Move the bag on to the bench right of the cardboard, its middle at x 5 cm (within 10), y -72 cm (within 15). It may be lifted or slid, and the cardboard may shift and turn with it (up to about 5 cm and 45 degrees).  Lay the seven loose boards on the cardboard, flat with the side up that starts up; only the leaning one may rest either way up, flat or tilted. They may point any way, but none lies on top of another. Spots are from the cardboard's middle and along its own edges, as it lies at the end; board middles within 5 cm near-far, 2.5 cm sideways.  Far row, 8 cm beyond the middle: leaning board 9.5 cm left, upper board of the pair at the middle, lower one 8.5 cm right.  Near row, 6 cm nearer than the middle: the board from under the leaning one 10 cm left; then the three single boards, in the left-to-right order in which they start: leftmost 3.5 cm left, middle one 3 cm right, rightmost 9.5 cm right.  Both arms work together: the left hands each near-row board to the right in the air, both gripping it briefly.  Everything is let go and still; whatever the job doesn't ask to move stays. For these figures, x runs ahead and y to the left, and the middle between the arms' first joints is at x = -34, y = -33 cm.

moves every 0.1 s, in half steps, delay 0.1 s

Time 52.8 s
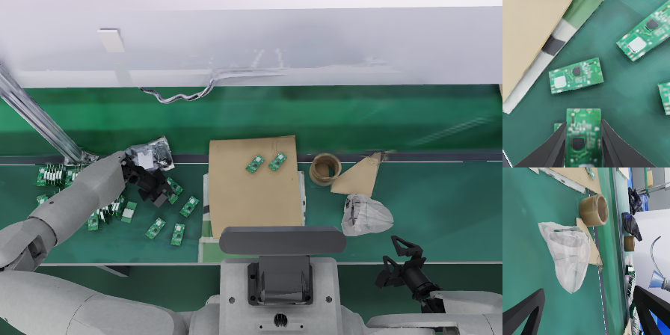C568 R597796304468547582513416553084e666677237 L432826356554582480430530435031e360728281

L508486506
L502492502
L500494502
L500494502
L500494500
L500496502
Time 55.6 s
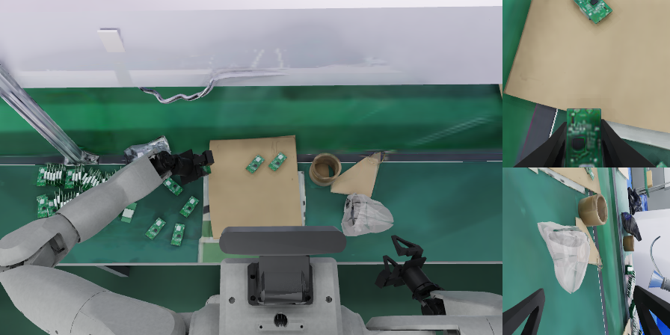C568 R597796303468547582513416553084e666678235 L461823378551583524527511404031e369739287

R500496506 L546506517490462498490
R498494508 L546508517492464500490
R500502496 L548510513490464500490
R500504496 L550510513490464500490e544556505
L552514513490464498490
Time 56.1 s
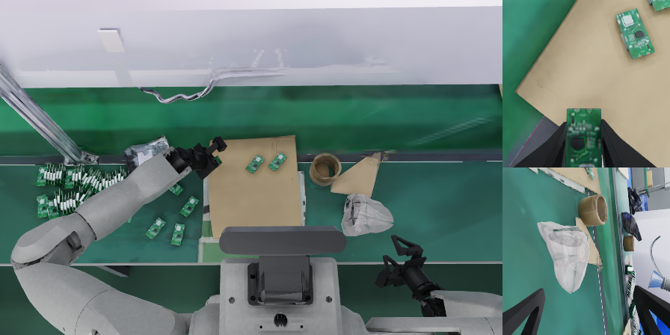C568 R597796304468547583513416553084e666678233 L469822386540585535559505419031e376749290

L552522511490464498490
L548536505490472500490
L544544503490478500490e548538517
Re500502488 L528550504494488500490e530516520
Re500504486 L514548506
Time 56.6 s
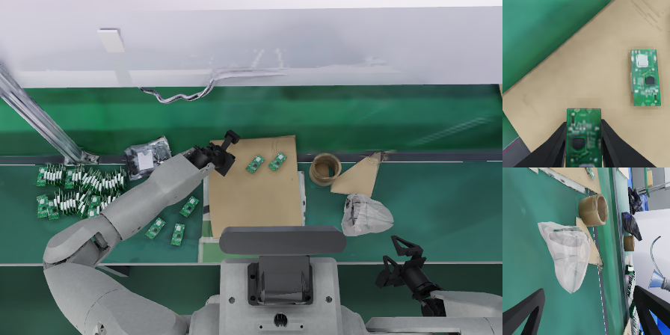C568 R597797303468547582513416553084e666678233 L481830386534587536576498434031e386759292

R500496506 L500530514
R500494508 L498516510
R500502496 L502508504500500500516e500490512
R500502494 L504502502500500500516e498490510
L502496504502500500513
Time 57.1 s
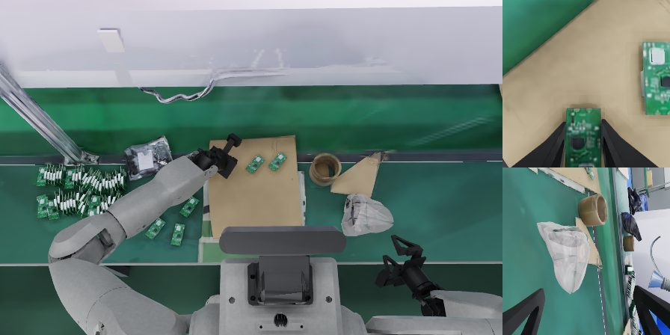C568 R597796304468547582513416553084e666679232 L481834388534587536575498434045e388760294

L498498506
L498504500
hold
hold
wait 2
R480502508494500506468 L496472498
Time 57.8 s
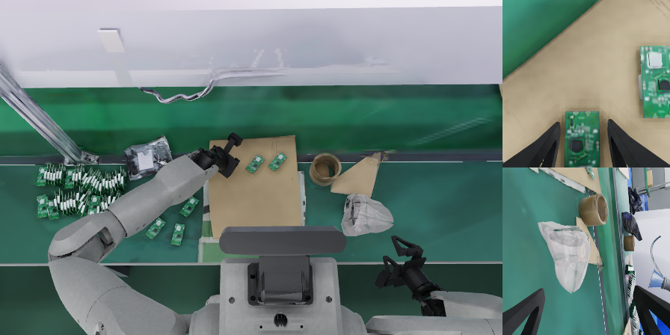C568 R597796304469547583513416553084e666680232 L481834389533587537576499435046e387758294

R462504517490500514468 L494444496
R440502527486502522480 L476438490500516498500
R429500535486502524500 L462444487502530496500e440422509
R427502533484500524500 L440462493504536498500e436412509
R427502533486500524500 L430476499506538498500e444422503
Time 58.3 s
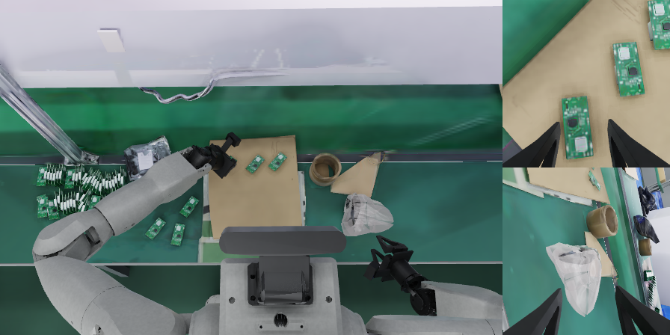C568 R584798309462553576525427564050e666687233 L477824384542586530563496422046e380750294

R429504533486500522500 L432480501506538496500
R427504533484500520500 L438490499504536496500
R427504533484500520500 L444496491502538496500
R429502535484500520500 L446498491504540496500
R429506535484498518500 L446496491504538496500
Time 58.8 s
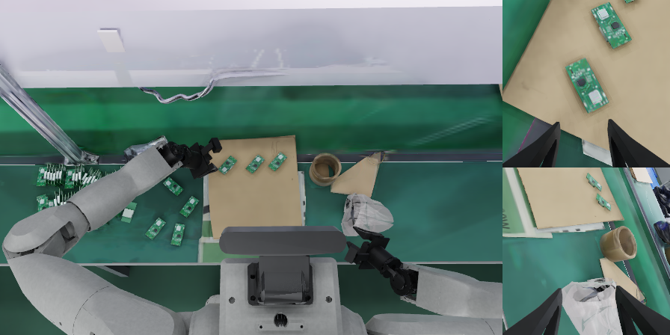C568 R567800315452557567537444574050e666701236 L464823381555582515531497405046e371737294

R431506537484498514500 L444494493504538496500
R433508539484498514500 L444496491502538496500
R433508539484498514500 L446498491502538496500
R433510539484498512500 L448498489504538496500
R433510539484498512500 L448498487504540496500e500500498
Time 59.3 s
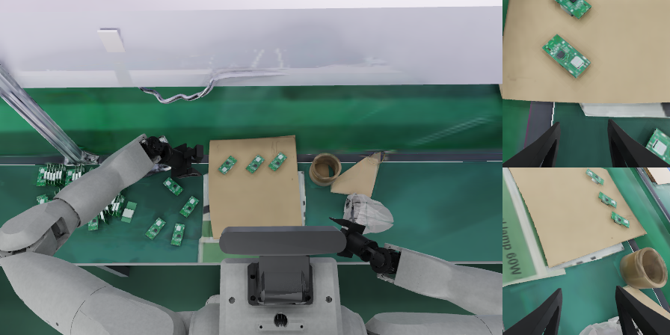C568 R551803323444561556540461583050e664718243 L452823377560580497495499400046e369733294

R431508539484498512500 L448498487502540496500e502504500
R431510539484498512500 L448502487502538496500
R431508539484498512500 L450504483502538496500
R431508539482498512500e461582533 L452504481500540496500
R431508539482496512500e457582533 L454502485500540496500
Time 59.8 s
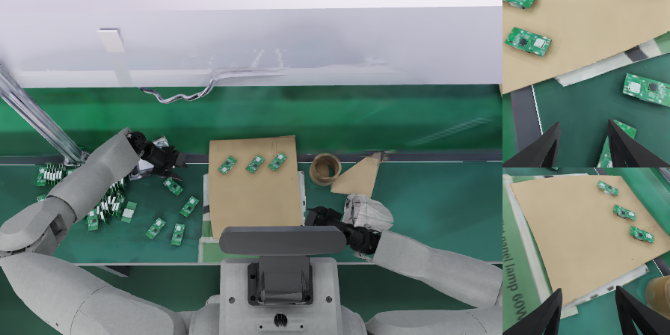C568 R535805331437563545541478589050e657735251 L439823372559577476460502408046e370733295

R433512535484498512500 L456498491502538496500
R456518509486498508500 L474498498502524496500
R464508515490498506500 L478504496502518498500
R468506519490498506500 L478506492502520498500
R470508526490500504500 L476508490500522498500
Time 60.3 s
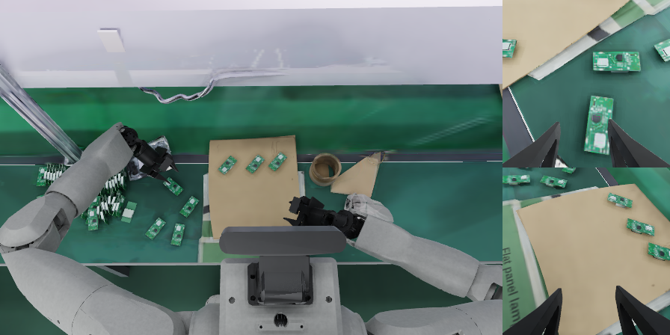C568 R524808337431563537540491591050e650748258 L431823370554576464440505420046e371733297

R470504518492500504500 L482504496500516498500
R476502512494500504500 L492510500500508500500
R482504512494500504500 L498516500500504500500
R486504510494500502500 L500518498e510520500
R488502512496500502500 L500518498500504500500e510520500
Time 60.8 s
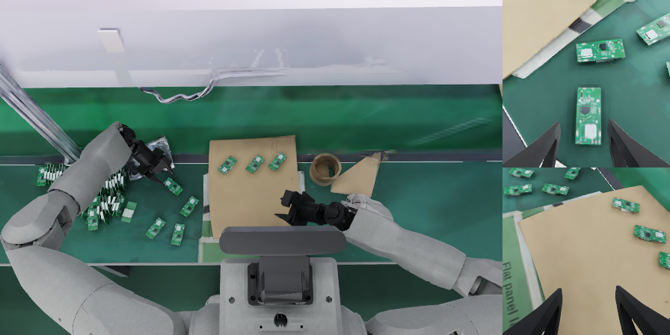C568 R518809339429563533540497592050e645753262 L428825370551576461434506425046e373734298

R484500510 L500522492
R486502510496500502500 L498524492
R488502508 L500518494
R494502506 L500512496
L500506498
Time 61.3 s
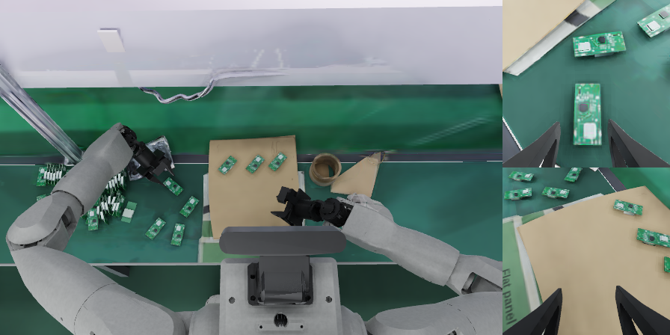C568 R515809341428562531540499592050e643756264 L428828370551576460433506426046e374737298

hold
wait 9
R488502504498498502500 L500512500
R474502510498494502500 L500526500
R460504515500492500500 L500532498
R452500519502490500500 L502532496
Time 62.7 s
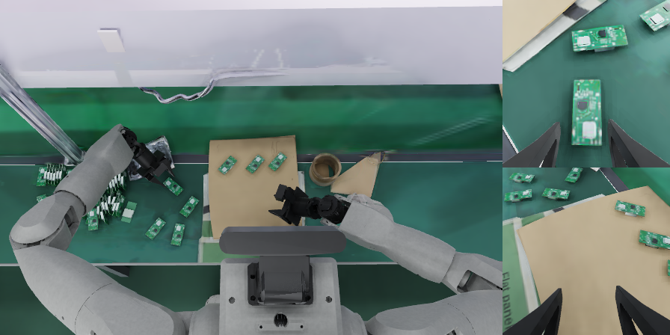C568 R512810343427562529538501593050e640758267 L427832370551576460433506426046e375738299

R448504515502490502500 L502522498
R450506515500490502500 L502514500
R452508515500490500500 L502506500
R452506517502490500500 L500504502
R452504519502490500500 L500502500500500500473e504512496
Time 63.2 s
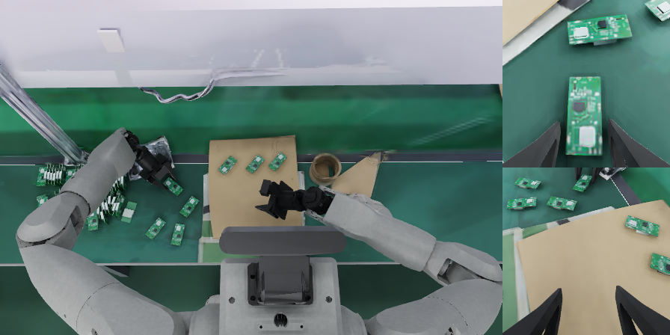C568 R501812347425562523530501595050e631764275 L428835369551576460433506426046e377741299

R450504517500490500500 L500502502500500500473e504512494
R450506517500492500500e456524527 L500504496498500500484
R450504517502492500500e456524527 L498502496498500500488
R450508511500490500500 L504476496500496500488
R452508513500490500500 L512454494500490500488
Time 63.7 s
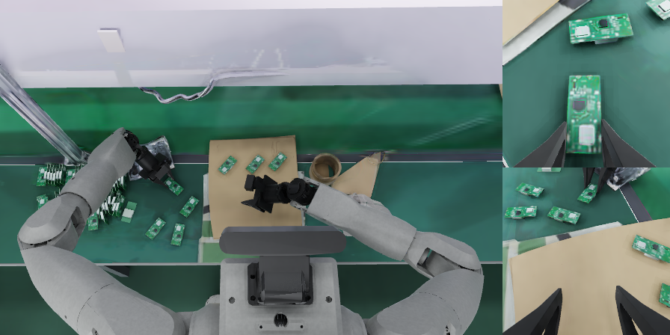C568 R489814350423562516522502597050e622768283 L428835369551576460433506426031e376740297

R454504521502490500500 L524440490500480500490
R452502519502490500500 L530440488502470500490
R450504517502490500500 L542450487502464500490
R448504515502490502500 L546466481502462500490
R450506513502492502500 L550480475500462500490
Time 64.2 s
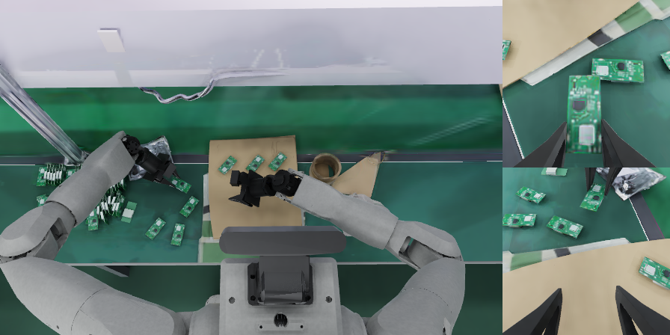C568 R478815355422562511515501599050e612770290 L437824367559577476455507411031e368736290

R454508511502494500500 L546486471498466500490e475500454
R468508505 L530490478498478500490e485504466
R478506500e478512502 L524494484500482498490
R484506498e482512498 L524490488500482500490
R486510498 L520488492500482500490
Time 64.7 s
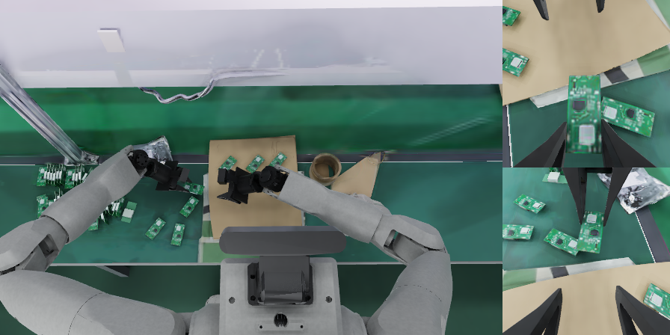C568 R470816357422562509512500599050e605772295 L446823362563577488475506403031e364735282

R488512496 L518488490500486500490
R490510496 L514490496502488500490
R494506496 L512490496502490500490
R498506496 L510490498502490498490
R500506496 L512490500500490498490
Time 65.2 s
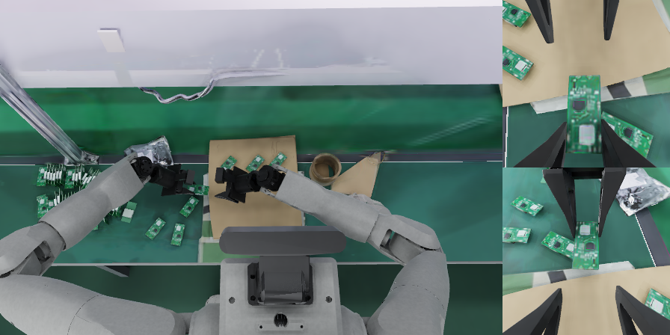C568 R469817358422562509512500599050e603773295 L450822359564577495485506401031e362734280

R500506496 L512490498500490500490
R500504496 L508490500500494500490
L504490502
L498494506
L498494506
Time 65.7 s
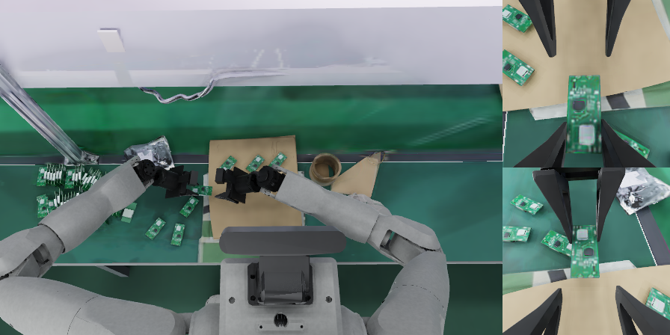C568 R469817357422562509512500599050e603773294 L453821358564576497488506401031e361734279

L498494506
L498496504
hold
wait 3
R480502502498498502500
R462504503498494502500
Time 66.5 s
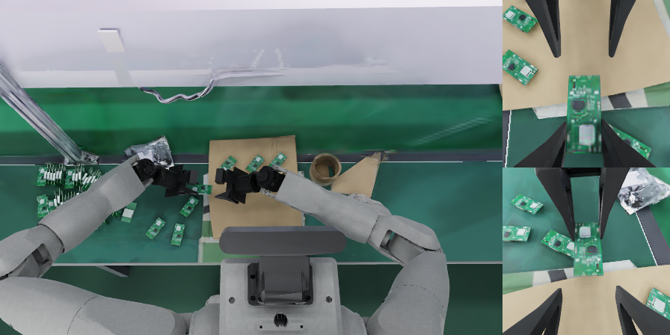C568 R469818358422562509512500599050e602774295 L453820359565576497489506401031e361734278

R454506505
R454504503
R472498510
R488498508
R498496506502500500467
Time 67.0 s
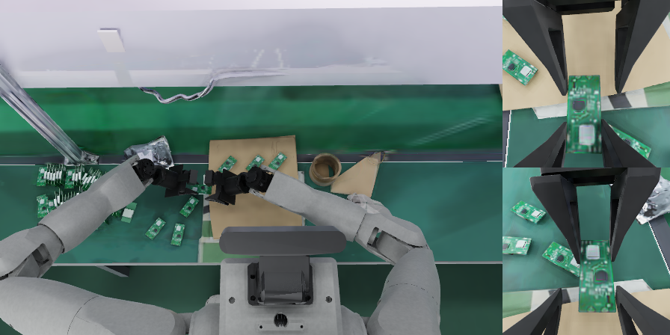C568 R460820356421561506509502600050e596775297 L453820359565576497489506401031e361734278

R502498508502502500467
R502498504500500500480
R502496502500500500487 L500500504
R502498502500500500487
R500498502500500500487
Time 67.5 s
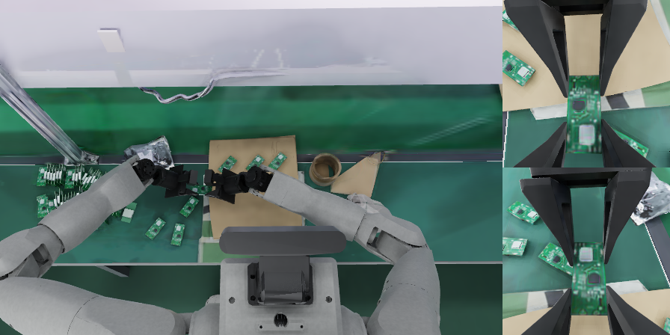C568 R460820358421561507510500600031e595775297 L453820358565576496488505401031e361734278

hold
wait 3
L500500500502500500518
L500498500502500500518
L500500500500500500514
L500502496
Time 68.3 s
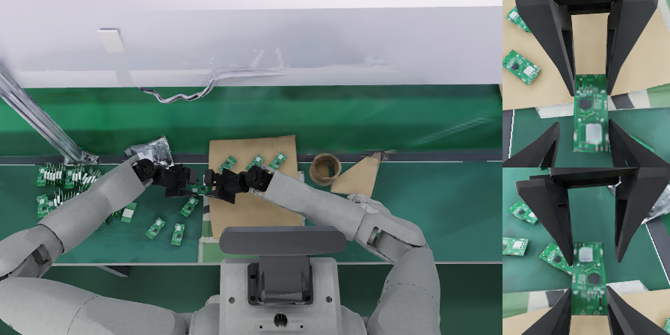C568 R460820357421561507509501600031e595775297 L452820360565576499490507401048e361733278

L502500496
hold
hold
L484484496500496500500
L468468495
R506500496500508500490 L448474481500480502500
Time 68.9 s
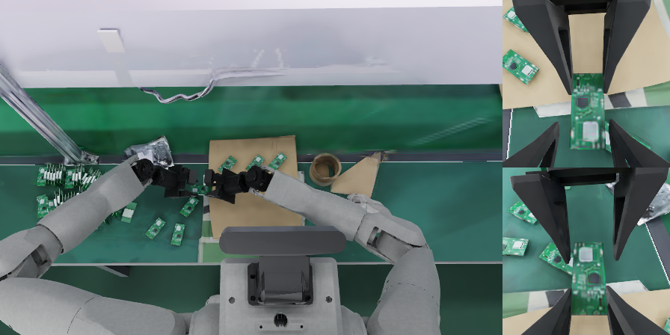C568 R460820357421561507509501600031e596776296 L451818358565576499490506401048e359731275

R512502494500516500490 L441490467500468502500
R518506484498526500490 L441508449498460500500
R522516472496532500490 L441520437496460500500
R523518464494534500490 L445522437496460502500
R523518464494536502490 L447518439496460502500
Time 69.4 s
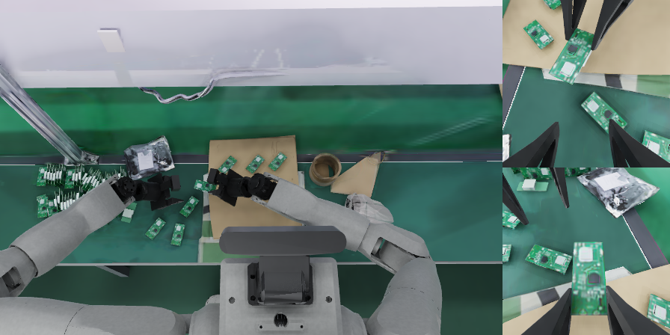C568 R465820358426562526533499594031e597781286 L438817351562576521523508403048e352721261

R525516468496536502490 L447514443498460500500
R525516468498536500490 L445514443498460500500
R525518466496534500490 L445516441496460502500
R523518466496534502490 L449514443496460500500
R523518464496534502490 L451514443498460500500
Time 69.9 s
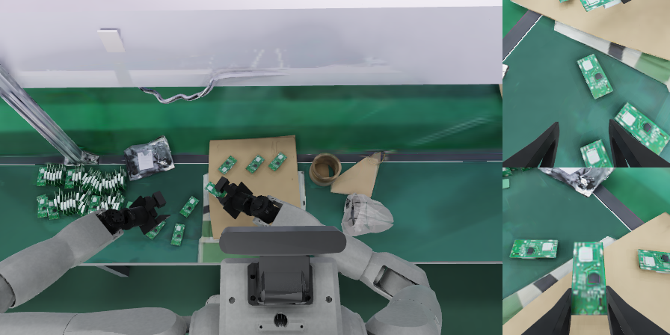C568 R473822355439562550562498579031e597789268 L425820339551576541556507418048e348710249

R521520464496532502490 L451514445498462500500
R511518468496520502490 L469510461498476500500
R508518474496512502490 L474510470500482500500
R512516484498510502490 L476512476500480500500
R516510492500512502490 L478510474500478500500
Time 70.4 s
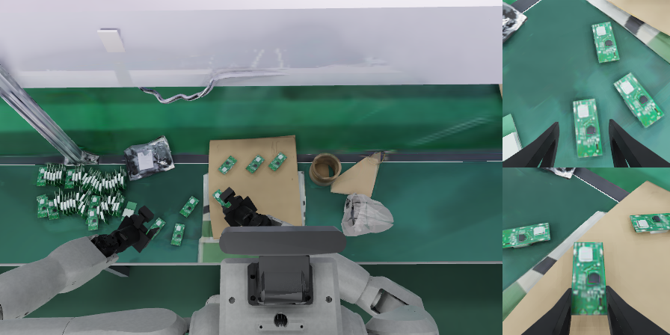C568 R477826349449562559575499566031e594793254 L417822331540575552574507433048e347704243

R508508490500508502490 L482512474498486500500
R500508488e506498498 L490516484498494500500
R496502492e508496508 L496516494
L500516498
R502496504 L500518498500498500500
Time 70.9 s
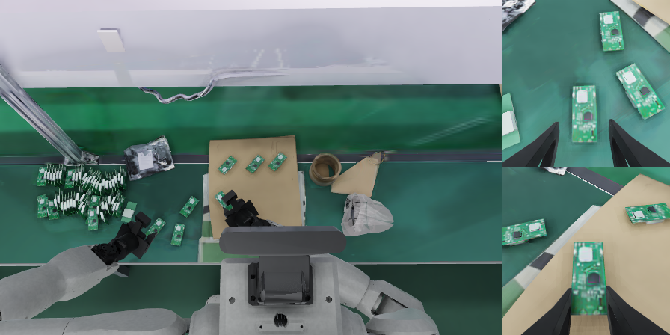C568 R477828347450562560577500564031e594793252 L415825327537576554578506438048e346703243

R502496504 L496518498
L498518496500496500500
L498518496
Re508496510 L500510498
Re508496510 L500504498
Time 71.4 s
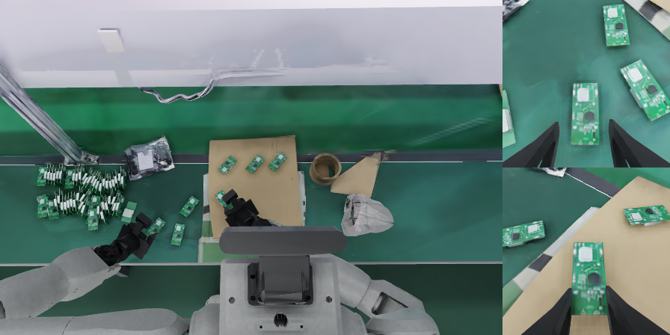C568 R478827348450562561578500563031e594793253 L415829327536576555579506439048e347706244

hold
hold
R500502496
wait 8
R498516502500500498490 L498514500
R496532504500502496490 L496526502
R496532504 L498534502
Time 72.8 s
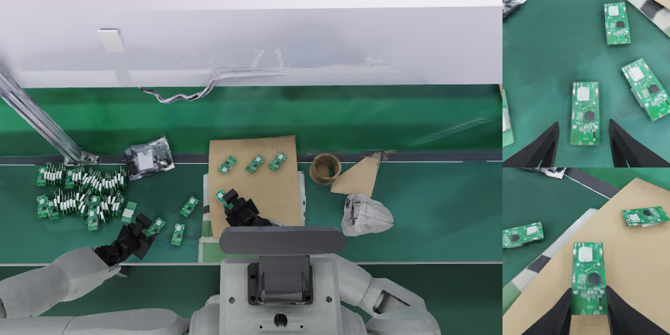C568 R478830348451562561578500563031e595793254 L413831327535576555580506440048e347707244

R498520506 L504530500
R498504504502500500515 L506520500
R498500504502500500515 L502514500
R498500502500500500513 L500508502
L500504502
